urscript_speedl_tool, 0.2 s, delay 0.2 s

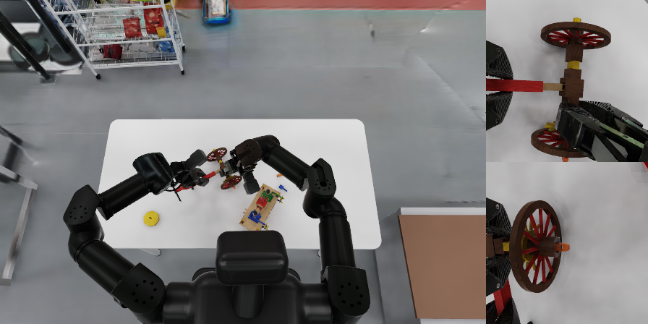R -82 1291 471, -32 94 12, -85 -23 -47, 21. L -173 1294 448, 40 89 24, 53 -1 -85, 14. Camera 1346, -1 93 37, 100 1 0

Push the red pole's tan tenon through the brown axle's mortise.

speedl(in_tool([-0.001, 0.002, 0.001, 0.00, 0.00, 0.00]), a=5) # right
rq_move(255) # right
speedl(in_tool([-0.020, -0.001, -0.010, 0.00, 0.00, 0.00]), a=5) # left
rq_move(255) # left
